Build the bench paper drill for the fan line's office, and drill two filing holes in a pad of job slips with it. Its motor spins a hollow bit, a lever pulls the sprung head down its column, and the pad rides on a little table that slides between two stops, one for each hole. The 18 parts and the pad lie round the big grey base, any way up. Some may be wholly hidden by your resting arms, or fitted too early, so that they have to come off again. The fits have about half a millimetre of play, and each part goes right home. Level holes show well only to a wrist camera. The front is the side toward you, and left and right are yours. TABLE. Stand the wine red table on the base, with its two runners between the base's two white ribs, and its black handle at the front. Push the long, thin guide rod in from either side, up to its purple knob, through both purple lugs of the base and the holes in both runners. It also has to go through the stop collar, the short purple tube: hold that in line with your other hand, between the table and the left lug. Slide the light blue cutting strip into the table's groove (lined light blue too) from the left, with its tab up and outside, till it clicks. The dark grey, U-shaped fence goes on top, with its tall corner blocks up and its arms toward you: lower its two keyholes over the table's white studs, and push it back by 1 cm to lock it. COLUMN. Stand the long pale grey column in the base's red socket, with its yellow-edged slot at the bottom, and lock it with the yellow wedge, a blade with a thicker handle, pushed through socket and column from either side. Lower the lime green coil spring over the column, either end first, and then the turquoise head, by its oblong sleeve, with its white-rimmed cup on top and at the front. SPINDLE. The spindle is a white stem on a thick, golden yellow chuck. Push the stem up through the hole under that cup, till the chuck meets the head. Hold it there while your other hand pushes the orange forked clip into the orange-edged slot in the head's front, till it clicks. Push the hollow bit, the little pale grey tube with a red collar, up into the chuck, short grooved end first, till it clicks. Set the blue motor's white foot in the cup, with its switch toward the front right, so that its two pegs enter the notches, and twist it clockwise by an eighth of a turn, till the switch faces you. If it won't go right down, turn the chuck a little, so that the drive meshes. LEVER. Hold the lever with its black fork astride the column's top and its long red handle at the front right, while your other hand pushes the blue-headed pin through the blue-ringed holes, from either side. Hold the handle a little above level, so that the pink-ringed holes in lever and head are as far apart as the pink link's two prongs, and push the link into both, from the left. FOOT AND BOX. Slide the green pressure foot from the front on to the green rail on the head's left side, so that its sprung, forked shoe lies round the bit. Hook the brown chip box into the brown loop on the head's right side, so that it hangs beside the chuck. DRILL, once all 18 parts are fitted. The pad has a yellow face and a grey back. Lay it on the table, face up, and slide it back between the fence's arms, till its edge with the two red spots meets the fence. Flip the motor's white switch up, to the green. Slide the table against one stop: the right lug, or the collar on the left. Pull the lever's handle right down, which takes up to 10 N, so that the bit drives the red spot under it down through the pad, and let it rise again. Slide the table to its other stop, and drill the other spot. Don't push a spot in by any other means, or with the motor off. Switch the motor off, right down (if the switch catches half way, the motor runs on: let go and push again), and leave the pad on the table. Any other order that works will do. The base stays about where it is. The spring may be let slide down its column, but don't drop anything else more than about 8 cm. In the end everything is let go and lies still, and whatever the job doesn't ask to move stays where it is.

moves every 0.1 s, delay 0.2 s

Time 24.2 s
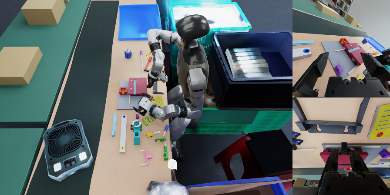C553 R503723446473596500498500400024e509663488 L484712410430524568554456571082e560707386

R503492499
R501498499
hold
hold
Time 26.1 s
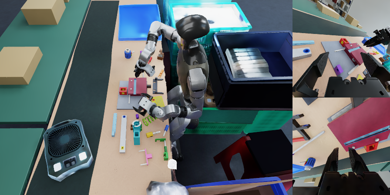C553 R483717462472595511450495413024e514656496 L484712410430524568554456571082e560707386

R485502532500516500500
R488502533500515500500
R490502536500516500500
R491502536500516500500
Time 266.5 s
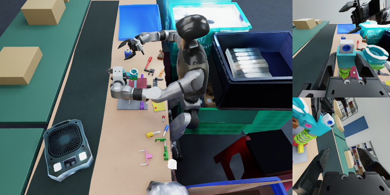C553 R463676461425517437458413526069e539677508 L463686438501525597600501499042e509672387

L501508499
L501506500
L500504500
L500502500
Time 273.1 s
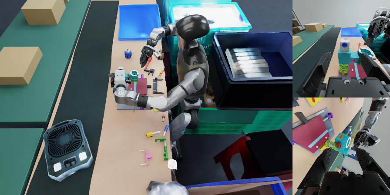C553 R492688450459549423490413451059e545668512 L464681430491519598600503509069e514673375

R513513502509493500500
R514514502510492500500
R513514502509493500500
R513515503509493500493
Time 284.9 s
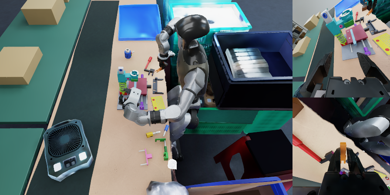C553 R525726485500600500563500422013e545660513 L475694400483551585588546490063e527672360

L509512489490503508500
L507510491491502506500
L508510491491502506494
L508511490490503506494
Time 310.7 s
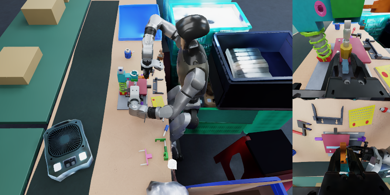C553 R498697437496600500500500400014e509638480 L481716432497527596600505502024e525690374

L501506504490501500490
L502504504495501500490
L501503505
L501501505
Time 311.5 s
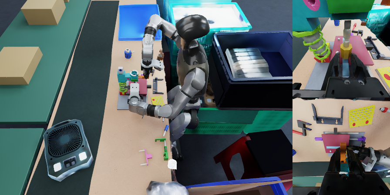C553 R498697437496600500500500400014e509638480 L481717435497535593600505501024e524689375

L500501505
L500501506501501501490
L500501506504501501490
L500501505505500501490
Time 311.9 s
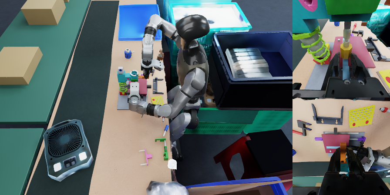C553 R498697437496600500500500400014e509638480 L481717437497535594600504501024e523690376

L499500504506500501490
L499500503505500501490
L499500502503499501490
hold
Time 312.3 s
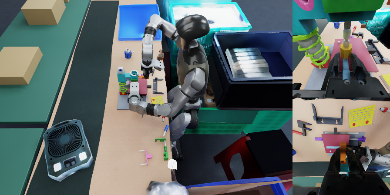C553 R498697437496600500500500400014e509638480 L481717439498529596600505501024e523691378

hold
hold
hold
hold
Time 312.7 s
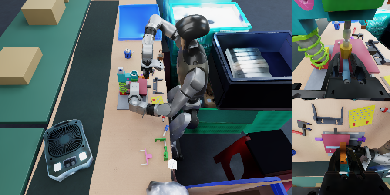C553 R498697437496600500500500400014e509638480 L481717439497528596600505502024e523691378

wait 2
L500499500
L500499499499500499490
L500496499
L500494500
L500490501
L499489501
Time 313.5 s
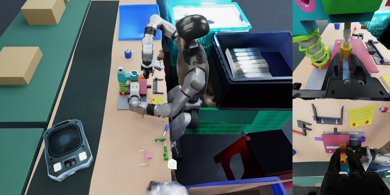C553 R498697437496600500500500400014e509638480 L481716439497530595600505502024e523691377

L499489501
L499489502
L499492501
L498494501
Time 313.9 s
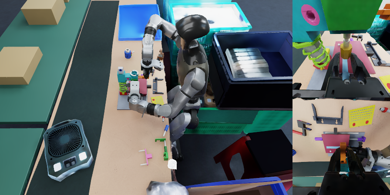C553 R498697437496600500500500400014e509638480 L481714439497530595600505502024e524690376

L498495501
L499496501
L499496501
L499497501
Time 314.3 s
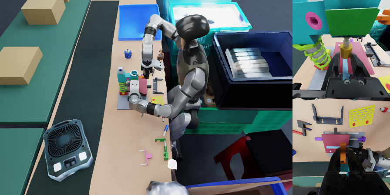C553 R498697437496600500500500400014e509638480 L481713439497530595600504502024e523690375

L499497501
L499497501
L499498501
hold
hold
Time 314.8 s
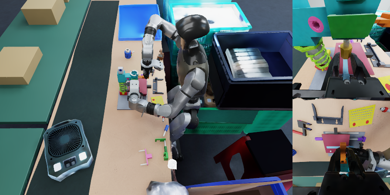C553 R498697438496600500499500400014e509638480 L481712439497529596600505502024e523689375

L500495501
L500490501
L501486501
L501486500
L501486500
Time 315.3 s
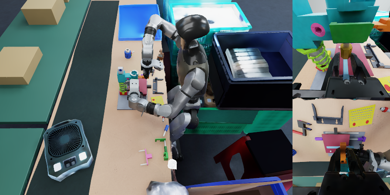C553 R498697437496600500499500400014e509638480 L480710439497529596600505502024e523688374

L501486500
L501489500
L500492500
L500495500
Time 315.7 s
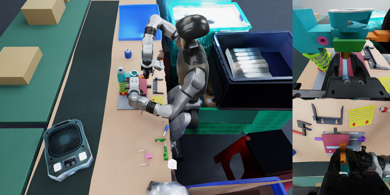C553 R498697437496600500500500400014e509638480 L481706439497530595600504502024e523687373

L500496500
L500497500
L500497500
L500497500
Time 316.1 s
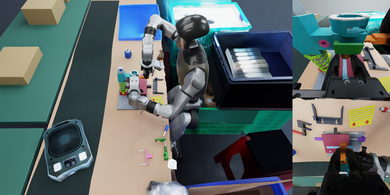C553 R498697437496600500500500400014e509638480 L481706439497530595600504502024e523687372

L500497500
L499498500
L499498500
hold
R496500500
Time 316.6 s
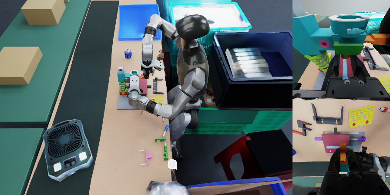C553 R498697437496600500500500400014e509638480 L481705439497530595600504502024e523687372

R492500500
R489499500500501499490
R489500500
R489500500
R490500500
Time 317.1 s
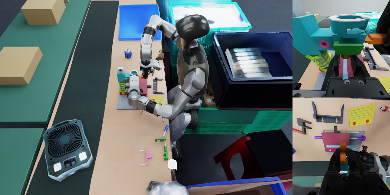C553 R495697437497600500500500400014e509639479 L481705439496530595600504503024e523687372

R491500500
R492500501
R492499501499501501490
R492499501499502502490
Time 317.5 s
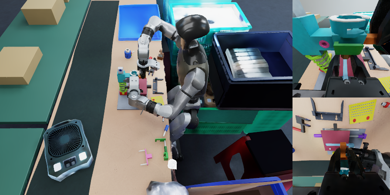C553 R493697437497600500500500400014e508639479 L481705439496530595600504503024e523687372

R493499501
R495499501e501495498
R495499501e502495498
R496500501
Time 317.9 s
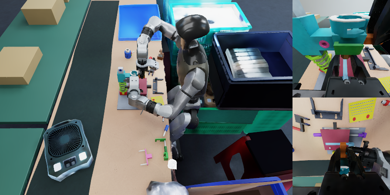C553 R492697437497600500500500400014e508639478 L481705439496529596600504502024e523687372

R496500501
R496499501
R496499501
R496499501
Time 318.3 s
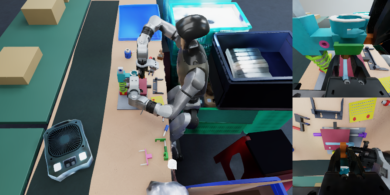C553 R492697437497600500500500400014e508638478 L480705439496529596600504502024e523687372

R497500501
R497500501
R497500501
R497500501
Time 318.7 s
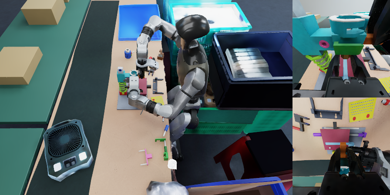C553 R492697437497600499499499400014e508638478 L480705439496529595600505503024e523687372

R497499501
R497499501
R498500501
R498500501
R497500501
R497500501
R499499500
R500499499500500500490
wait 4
R500500500500500500514 L501500500500501500514
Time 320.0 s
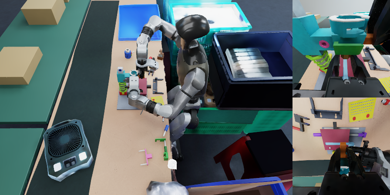C553 R492697437497600499499499400014e508638478 L480705439496529595600505503024e523687372

R500500500500500500511 L501500501500501500512
R501496500500499500508 L499500497500499500509
R503494501 L496499494
R503493500 L497499491
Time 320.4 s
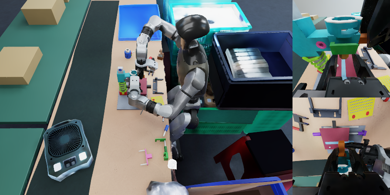C553 R491696437496600499497499400024e509638478 L482705439499529596600505500034e523686372

R503493500 L497498490
R505493500 L497498491
R505493500 L498500492
R504495500 L499501493
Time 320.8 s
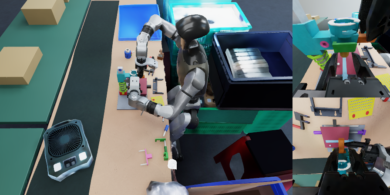C553 R490694437494600499498499400024e509637478 L481704437498529596600507500034e524686371

R504496499 L499501493
R504495500e503493498 L499502492499498497500
R504495500e504491498 L499502492499498497500
R505497501 L499503492499498497500
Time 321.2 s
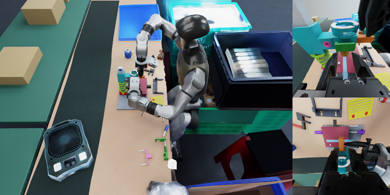C553 R490691437494600499499499400024e510636478 L481702435497529596600508500034e524685370

R505498501500500497500 L498504491499498497500
R505497501 L498504491499498497500
R504496501 L498504490499497497500
R504496501 L498505490499497497500
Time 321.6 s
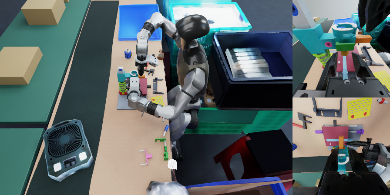C553 R491689437494600499499498400024e511633478 L481701434498528596600508499034e524685369

R504495500 L498505490499497496500
R503497500 L499507492498497496500
R503499500 L498508493498497496500
R503500500 L498509494498497496500
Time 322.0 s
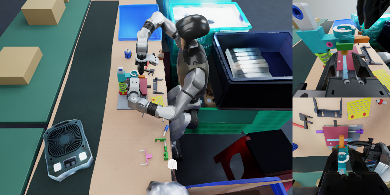C553 R491688437494600499498499400024e511633478 L481700432498528596600509500034e525684369

R504501500 L498509495498497496500
R504501500 L498509495498497496500
R504501500 L498509495498497495500
R503501500 L499508496499497496500
R503501500 L499505497499498497500
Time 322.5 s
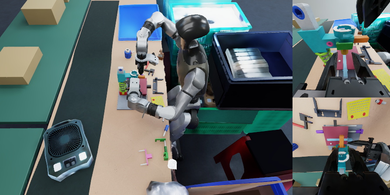C553 R491688437495600499498498400024e511633478 L481701431498528596600507500034e525684368

R502501500 L499503498
L499501499
hold
hold
